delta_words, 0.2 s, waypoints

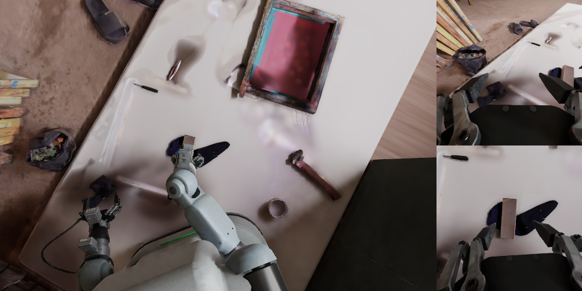R -116 1202 47, -1 93 36, 100 4 -8, 80. L -421 1088 -102, -18 59 79, 97 0 22, 101. Camera 1321, 0 100 7, 100 0 0

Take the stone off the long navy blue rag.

R left 3 down 7 away 2 tipnear 2 cw 2 tipright 1 open 1
